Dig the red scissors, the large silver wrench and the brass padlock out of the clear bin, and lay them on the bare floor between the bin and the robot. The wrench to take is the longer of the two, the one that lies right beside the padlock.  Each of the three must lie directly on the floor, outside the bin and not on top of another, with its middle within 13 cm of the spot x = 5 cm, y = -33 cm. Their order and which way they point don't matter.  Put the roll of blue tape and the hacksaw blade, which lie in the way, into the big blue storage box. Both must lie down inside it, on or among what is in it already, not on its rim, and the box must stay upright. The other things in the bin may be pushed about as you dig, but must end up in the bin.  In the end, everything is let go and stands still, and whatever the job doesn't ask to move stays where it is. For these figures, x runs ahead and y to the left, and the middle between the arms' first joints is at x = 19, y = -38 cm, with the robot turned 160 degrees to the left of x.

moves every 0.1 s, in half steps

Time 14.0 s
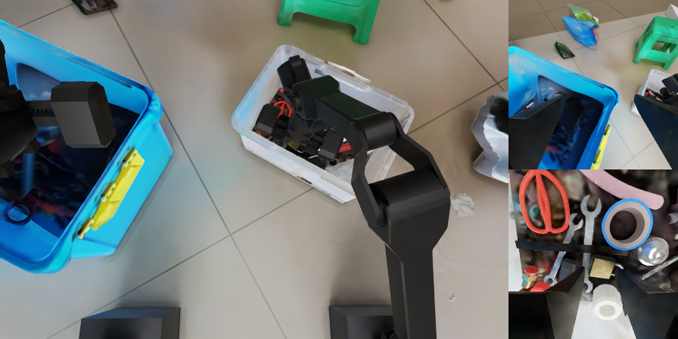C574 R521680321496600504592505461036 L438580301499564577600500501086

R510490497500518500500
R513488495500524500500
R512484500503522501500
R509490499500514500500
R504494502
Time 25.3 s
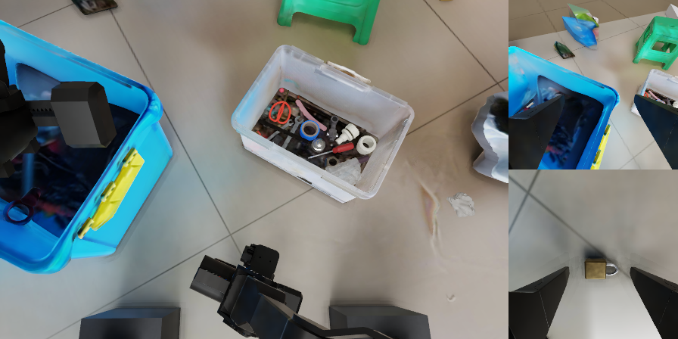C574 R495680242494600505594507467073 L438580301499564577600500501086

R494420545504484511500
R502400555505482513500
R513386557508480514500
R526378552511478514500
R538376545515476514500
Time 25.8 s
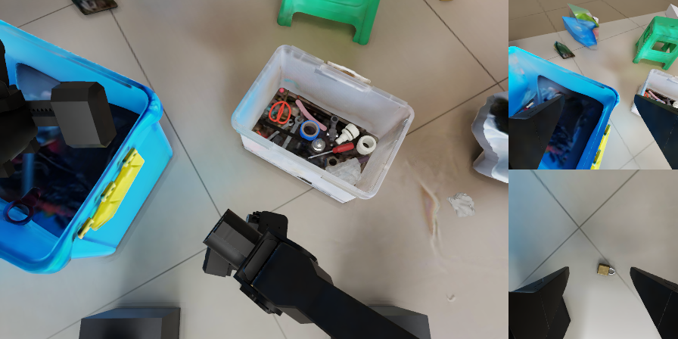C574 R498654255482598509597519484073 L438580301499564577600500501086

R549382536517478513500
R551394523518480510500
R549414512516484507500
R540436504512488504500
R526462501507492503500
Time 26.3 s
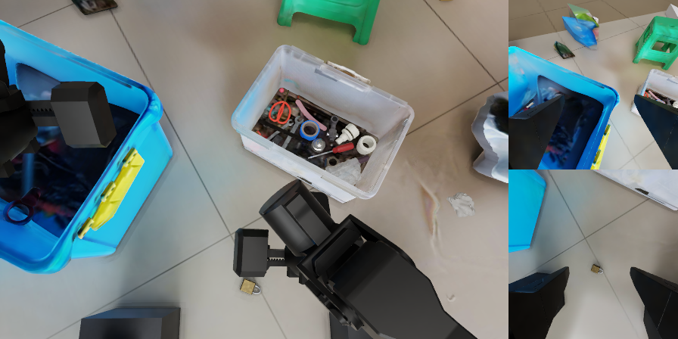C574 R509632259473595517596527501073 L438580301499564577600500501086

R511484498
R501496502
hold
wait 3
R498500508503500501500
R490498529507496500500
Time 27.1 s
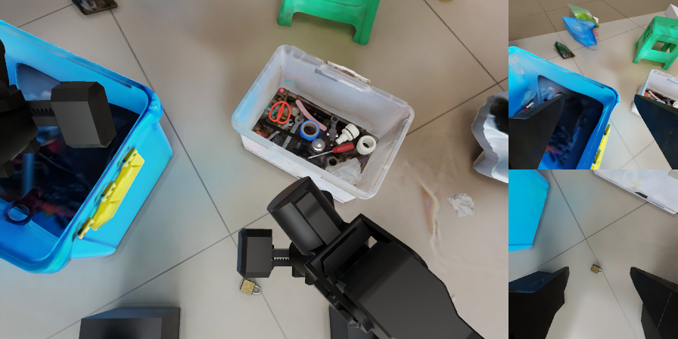C574 R509631260472594518596528502073 L438580301499564577600500501086

R480498561512492500500
R471496596520488502500
R471498627526486501500
R476506647529484499500
R485516663532484495500
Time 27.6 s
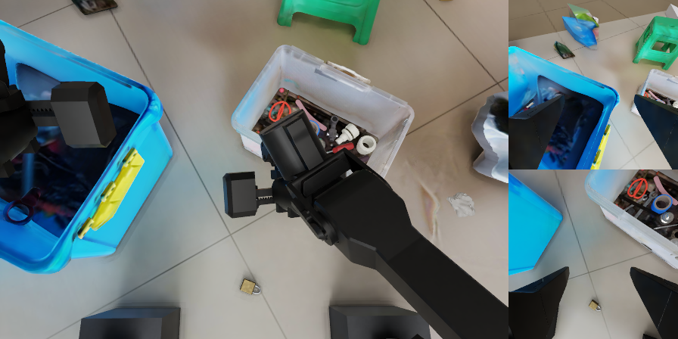C574 R503632289469589532595526519073 L438580301499564577600500501086

R497524674535484493500
R511532675536484490500
R526538668535484488500
R534544654533488485500
R542546633530490484500
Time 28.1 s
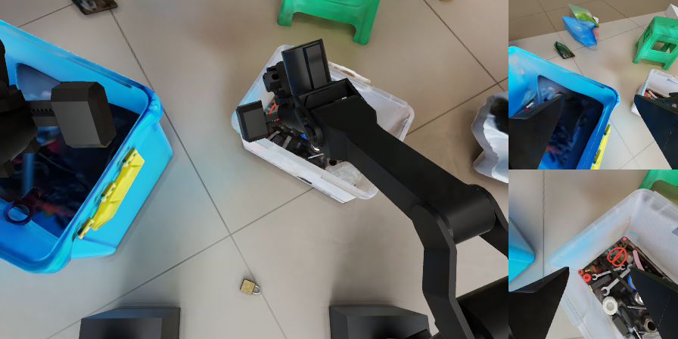C574 R508642330472580553593509536073 L438580301499564577600500501086

R540542606524490486500
R537532581517494490500
R523520547510496494500
R506508517
R502502503
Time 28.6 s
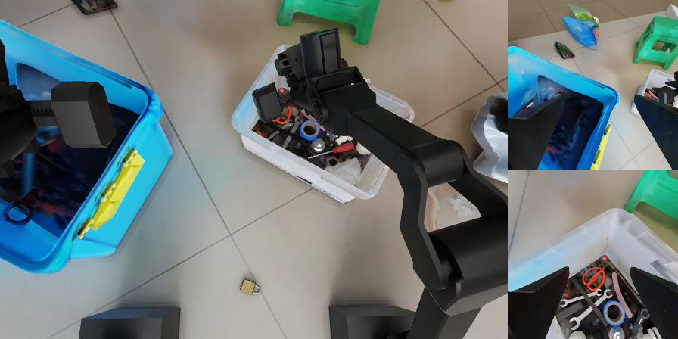C574 R515648343475576560592499540073 L438580301499564577600500501086

hold
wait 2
R498516504
R495556510
R494602513
R495628510
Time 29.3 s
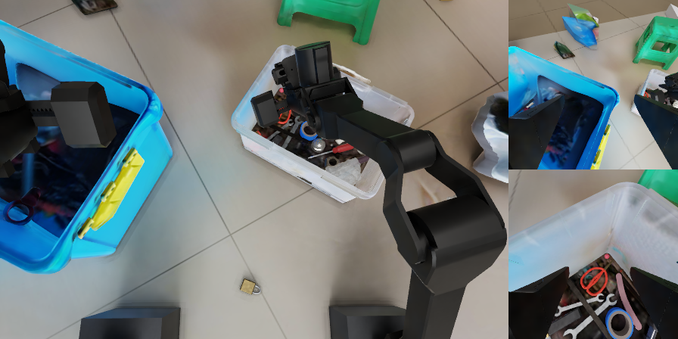C574 R514661345475576560592499540073 L438580301499564577600500501086

R498622504
R499584498500498500500
R498536497
R501508497
hold
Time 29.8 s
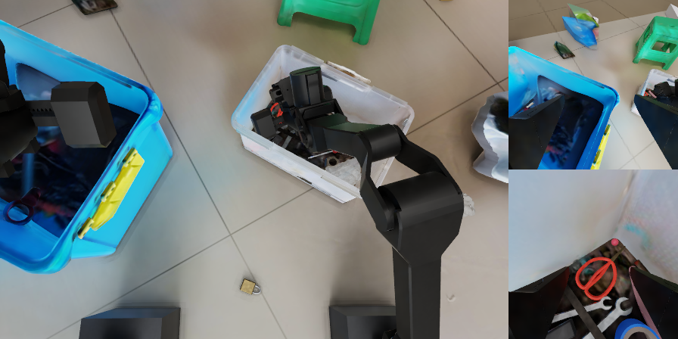C574 R513675345474576560591499541073 L438580301499564577600500501086

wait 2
R500506500
R500508500
R499510503
R499508503
R498508501500502500500
R500510500
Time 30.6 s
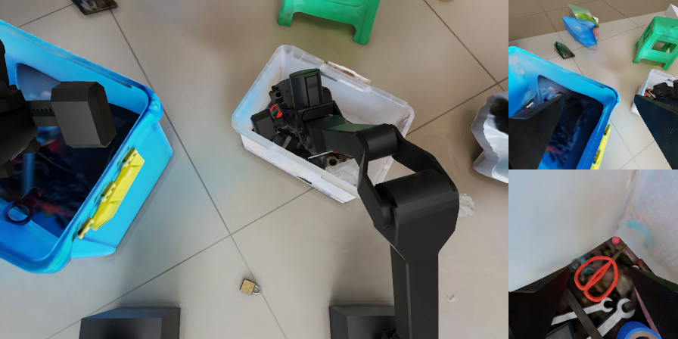C574 R513677345474576560591499541073 L438580301499564577600500501086

R500510500
R501510502
R499510503
R499512498
R501508502500502500500
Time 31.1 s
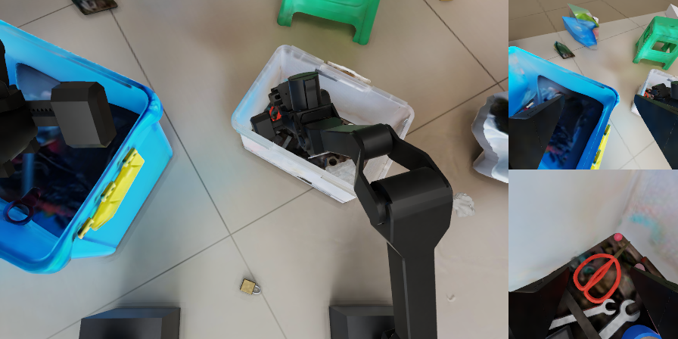C574 R513680345474576560591499541073 L438580301499564577600500501086

R500504500
hold
hold
hold
hold
R500502500500500500460
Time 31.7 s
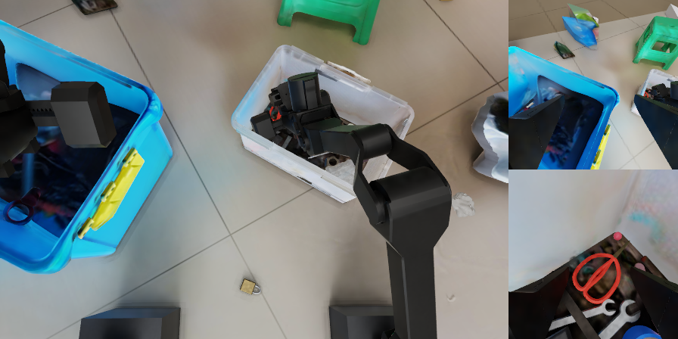C574 R513680345475576560592499540066 L438580301499564577600500501086

R500500500500500500460
R500500500500500500460
R500500500500500500460
R500502500499500498460
R500500500502500499460
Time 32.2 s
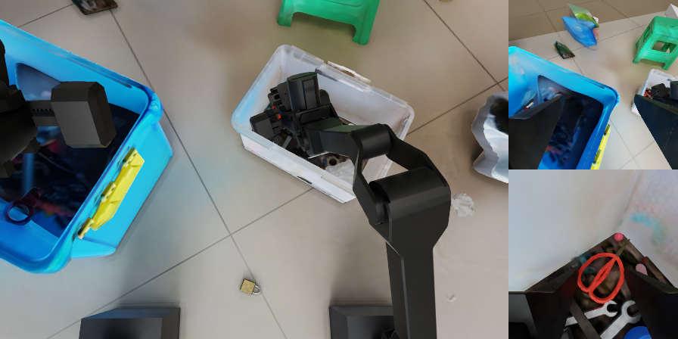C574 R513680345475576560592499540051 L438580301499564577600500501086

R502488499
R505478497
R503470498
R501472497
R501486497
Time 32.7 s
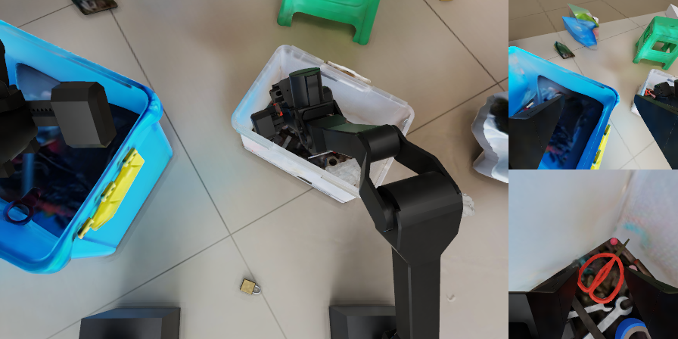C574 R514675345475576561592498540050 L438580301499564577600500501086

R502494499
hold
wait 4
R500486500501500502490
R508454493504496507490
R514410485508492514490
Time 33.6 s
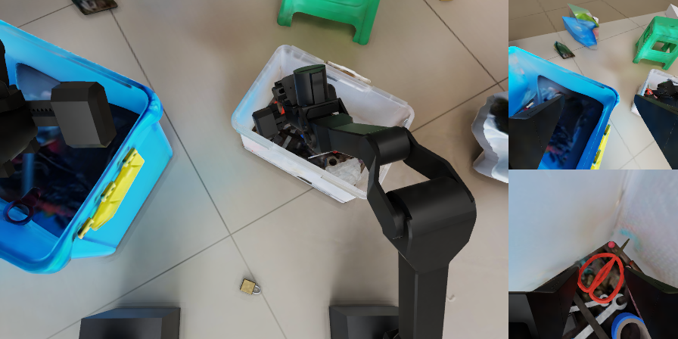C574 R515669344472574561591500541050 L438580301499564577600500501086

R521376473513488518490
R525360460519484519490
R524364446519482519490
R523382442519484516490
R518408448517488513490
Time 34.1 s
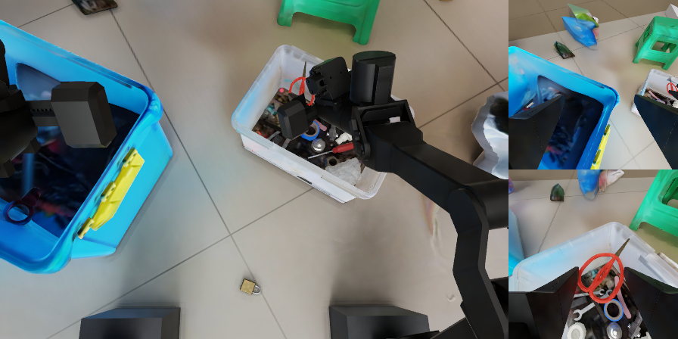C574 R520636334454558567585507552050 L438580301499564577600500501086

R511446463510492508490
R502478485504496502490
R501496497
hold
hold
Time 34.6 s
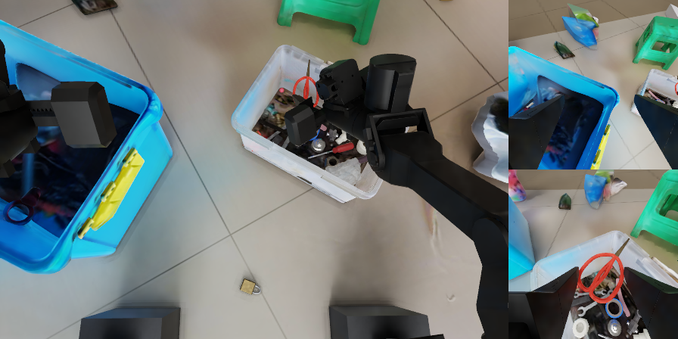C574 R521631330450555568583508555050 L438580301499564577600500501086

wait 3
R487500487497498499490
R456504450495494496490
R422512400490486492490
R404522355486480485490
R411530327486478480490
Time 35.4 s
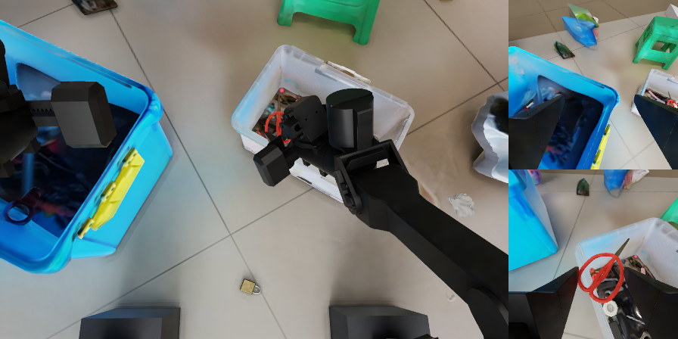C574 R505634308448563558577505564050 L438580301499564577600500501086

R432536320489478478490
R459538334493480481490
R482534369495482484490
R496522419498488489490
R500510469500496496490
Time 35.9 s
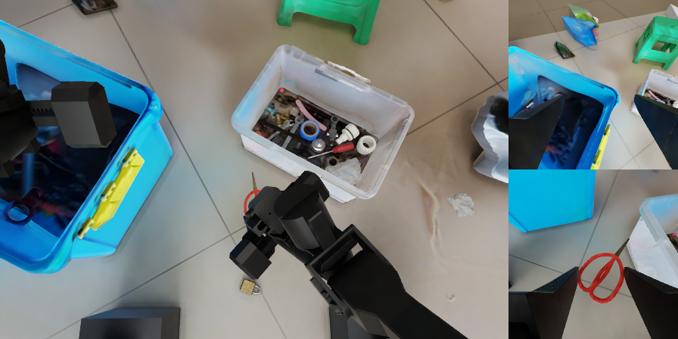C574 R497641276450572547567498574050 L438580301499564577600500501086

R500502496
hold
hold
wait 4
R497502499
R490516499
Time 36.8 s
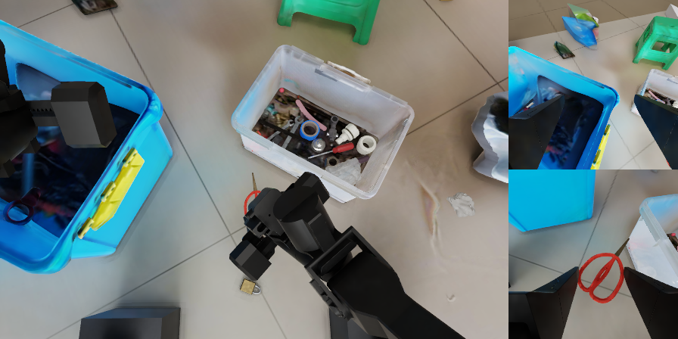C574 R497641276449572548567498574050 L438580301499564577600500501086

R480534498498500497490
R471550494
R466564490496500498490
R465576484
R465580477497500499490
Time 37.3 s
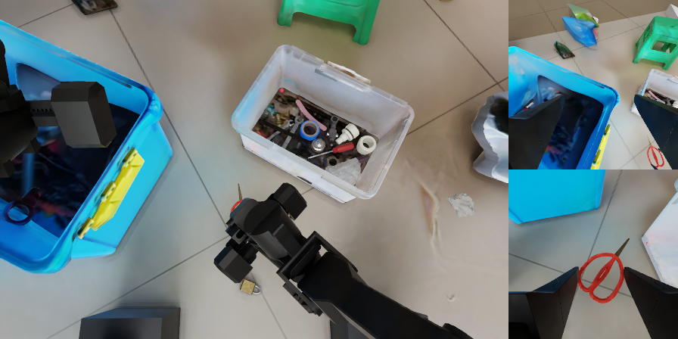C574 R489656274451574546567499574050 L438580301499564577600500501086

R467584468496498498490
R474584464
R484582461
R490574460
R495566461499500498490
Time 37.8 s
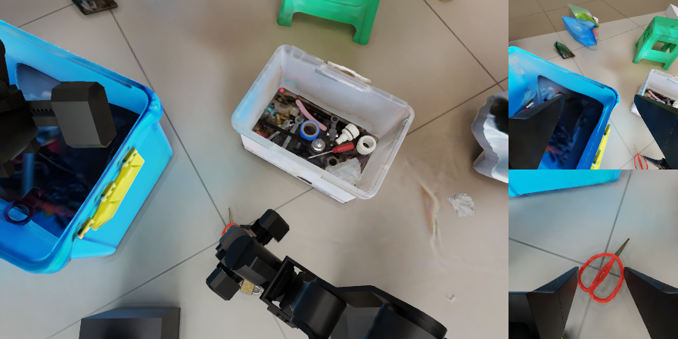C574 R484675265451575545566499575050 L438580301499564577600500501086

R500552465
R502538473
R505524485
R503510493
hold
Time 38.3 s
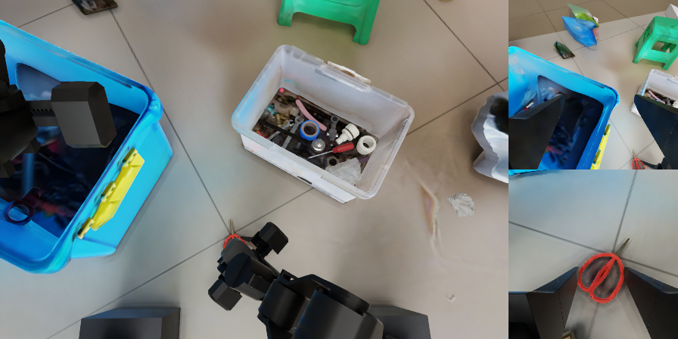C574 R484682260451575545566498575050 L438580301499564577600500501086

hold
hold
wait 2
R502500499499500498522
R500500500499500498522
R498500501500500500521
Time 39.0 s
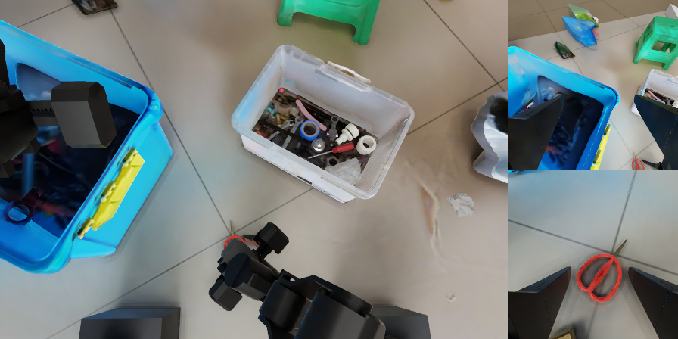C574 R485682260452576544566498575071 L438580301499564577600500501086

hold
hold
hold
hold
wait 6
R498494504
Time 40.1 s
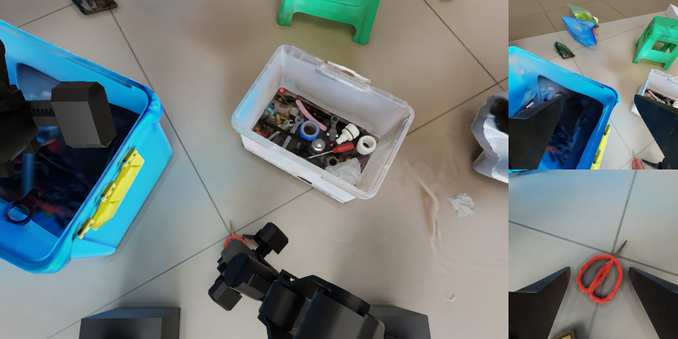C574 R484682260452576544566498575070 L438580301499564577600500501086

R497484511
R493466523
R491450531
R492434537501498502500
R497422541
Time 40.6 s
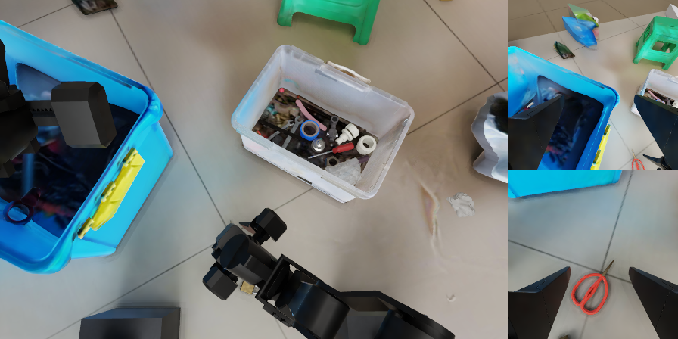C574 R483673266452576544566498575070 L438580301499564577600500501086

R506412541503498501500
R513408537
R519408528503498501500
R524414521
R525428515503498501500
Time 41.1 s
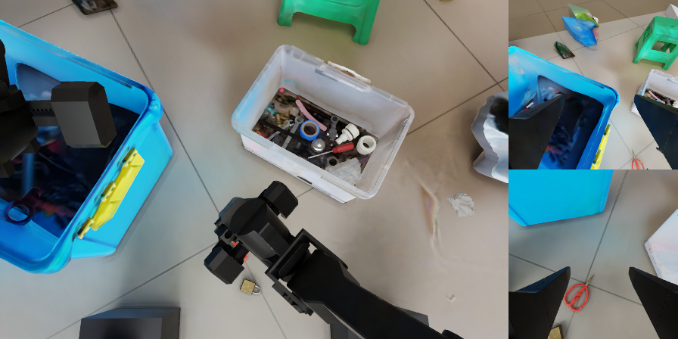C574 R487649275451574545565498576070 L438580301499564577600500501086

R521444508
R514466503
R505486501
R503496501
hold
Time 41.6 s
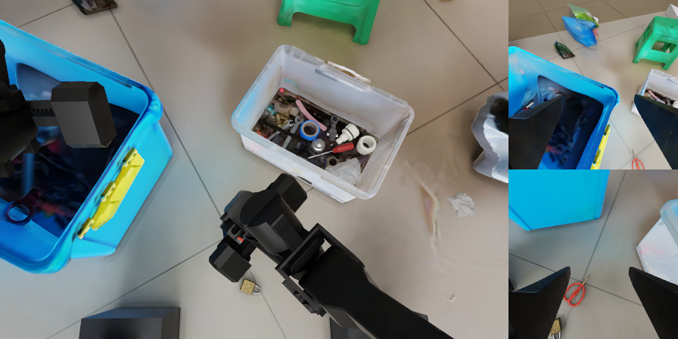C574 R489643275450574545565497576070 L438580301499564577600500501086

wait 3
R499498510
R499488538
R499474573501500497500
R509464604500500496500
R522458627500500496500
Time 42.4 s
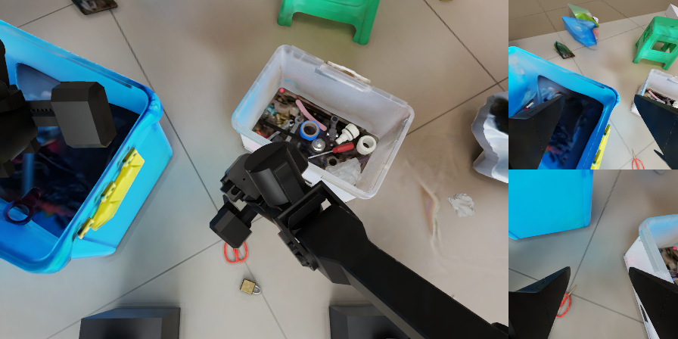C574 R490638291452575545565497576070 L438580301499564577600500501086

R536454634500498496500
R548454630
R554462614
R551470589
R535480554
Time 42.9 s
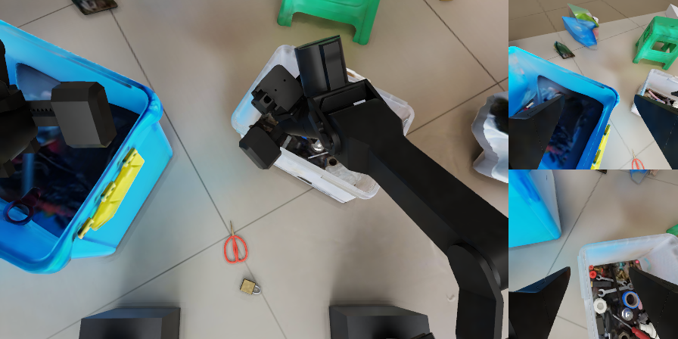C574 R502630319452576544564496576070 L438580301499564577600500501086

R512492521
R500498504
hold
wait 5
R501504506
R501518521497496495500
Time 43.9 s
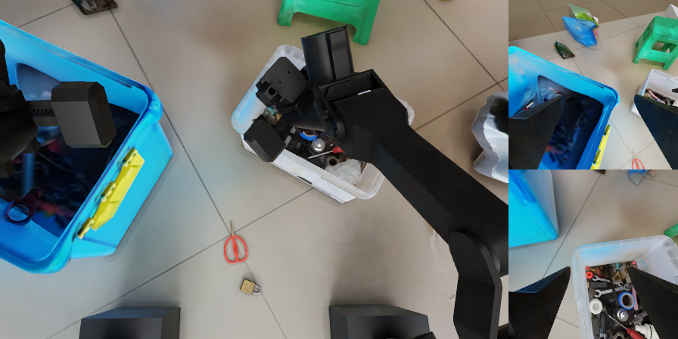C574 R503630321452577543564497577070 L438580301499564577600500501086

R504534542494490490500
R505548555493486488500
R508560560491484489500
R511568557490484487500
R514566550491484489500
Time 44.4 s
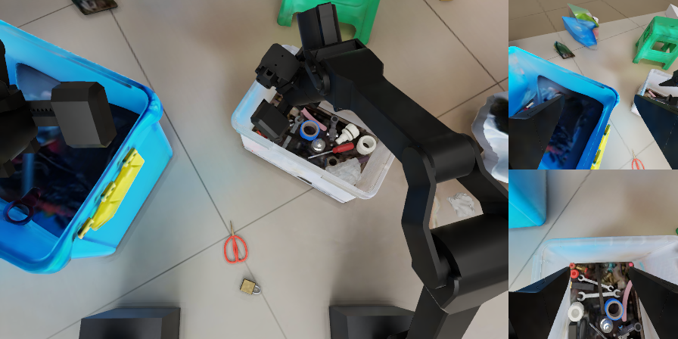C574 R505644334456584531554497584070 L438580301499564577600500501086

R511556538491486493500
R506536522495492496500
R502514508
hold
hold
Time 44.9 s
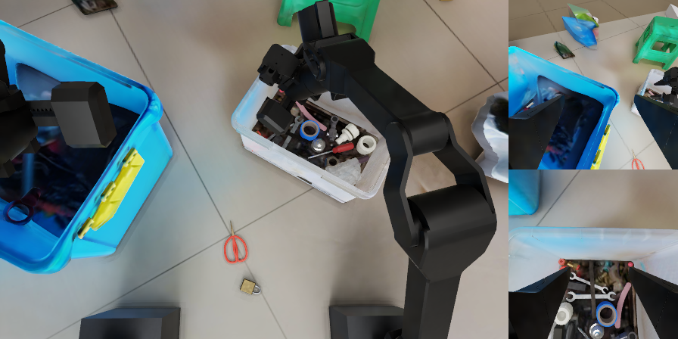C574 R506651337456586526550499587070 L438580301499564577600500501086

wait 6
R501530506
R502598511
R504654507
R506638499
R502566496
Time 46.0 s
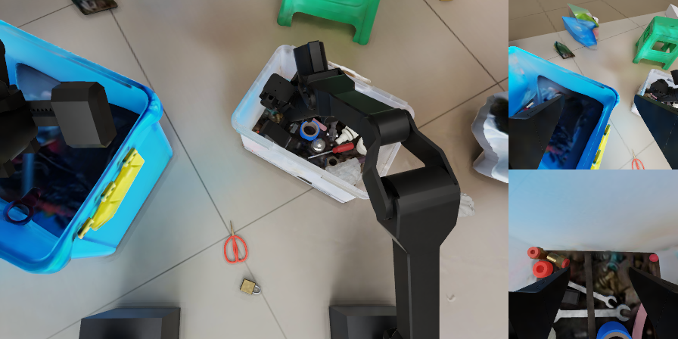C574 R508675338457586526550499587070 L438580301499564577600500501086

R499512498
R498496501
hold
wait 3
R500502500500498500483
R501506502500498500483
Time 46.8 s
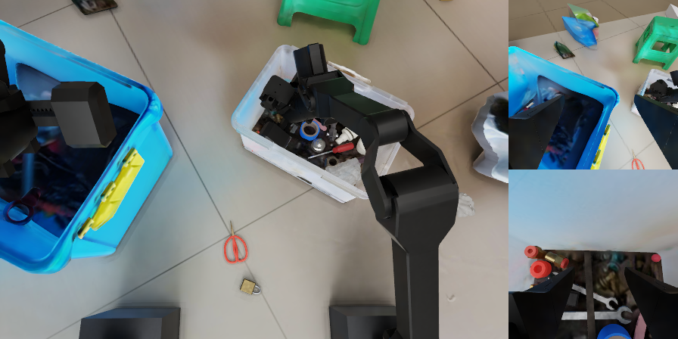C574 R507676338456586526549499587053 L438580301499564577600500501086

R498510501500500500494
R498512501500500500507
R498512501
R501510502
R501510502
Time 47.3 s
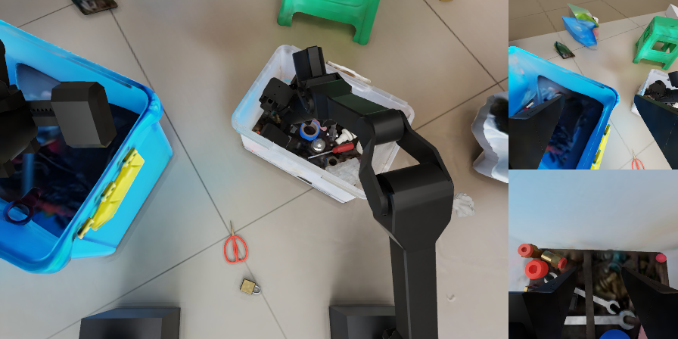C574 R507678338456586526549499587053 L438580301499564577600500501086

R499510503
R500510500
R501508502
R500508500
R501504502
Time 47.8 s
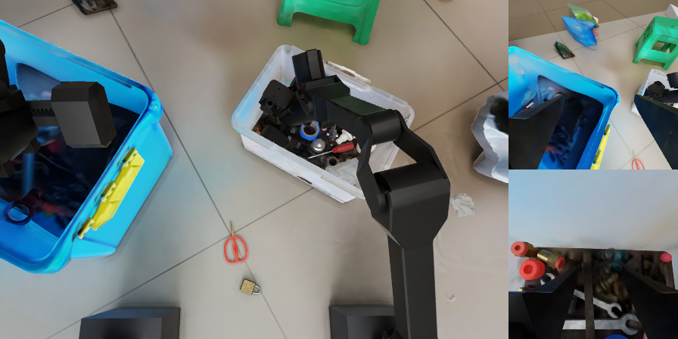C574 R507680338456586526549499587053 L438580301499564577600500501086

hold
hold
hold
hold
R501500502500500500460
R500502500500500500460
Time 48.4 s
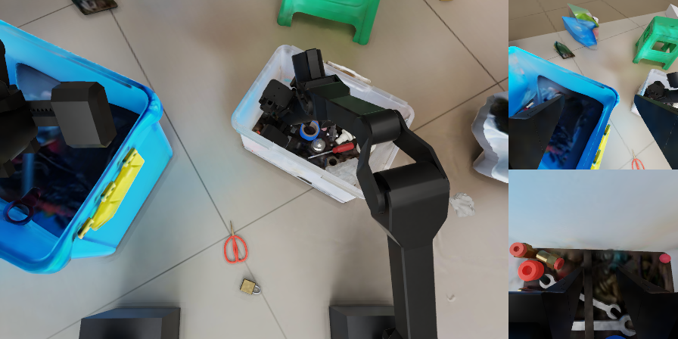C574 R507680338456586526549499587028 L438580301499564577600500501086

R500500500500500500462
R499500498500500500483
R500500500500500500493
R499502498500500500493
R500502500500500500493
R501490497
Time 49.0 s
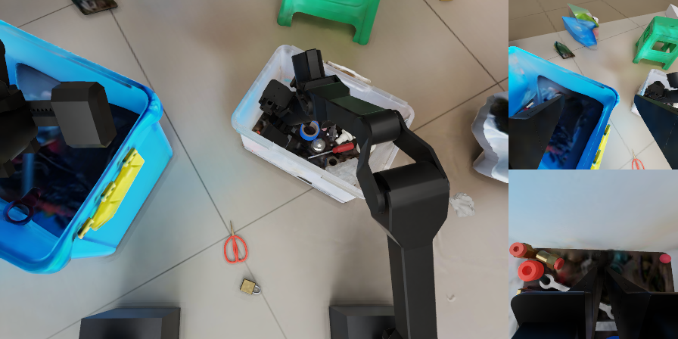C574 R507680338456586526549499587007 L438580301499564577600500501086

R502476499
R502470499
R503472501
R502486499
R500494500
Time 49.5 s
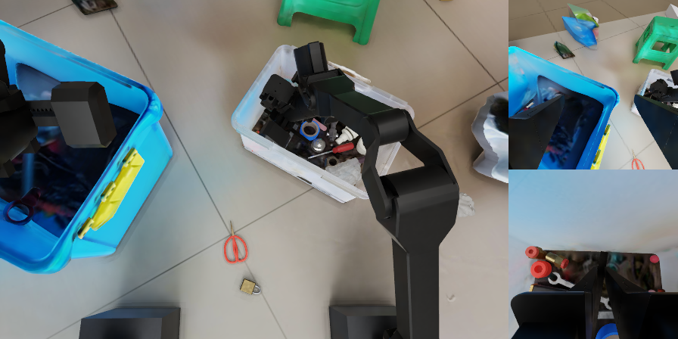C574 R507675338456586526549499587007 L438580301499564577600500501086

hold
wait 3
R504464502500506500493
R511384503499518498493
R520322495499530498493
R517344490501526497493
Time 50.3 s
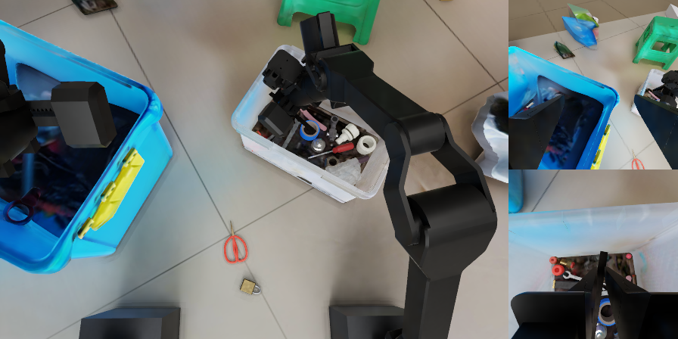C574 R510652338461587531560498580007 L438580301499564577600500501086

R508426490502512499493
R502488496
R502506499
hold
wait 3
R501500502499504498493
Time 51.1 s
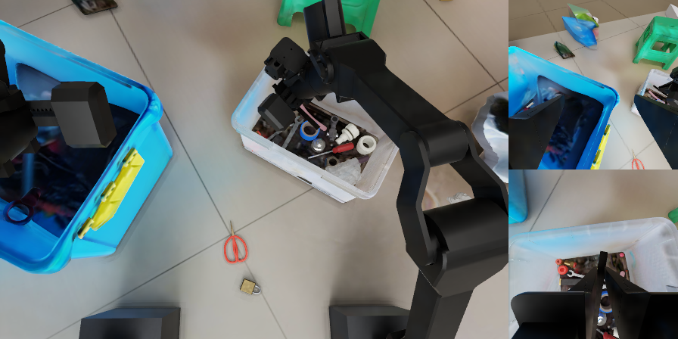C574 R510646338463587533562498578007 L438580301499564577600500501086

R505504501496512498493
R515508502495524499493
R524510504495534499493
R534514506493544497493
R536510506493552497493
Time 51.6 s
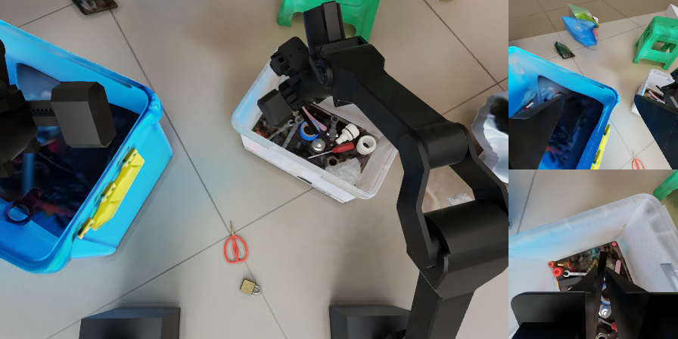C574 R516649339474589537580499560007 L438580301499564577600500501086

R541510506495560496493
R545510506497564499493
R547510505500564500494
R548506502503562501494
R545502501507560500494
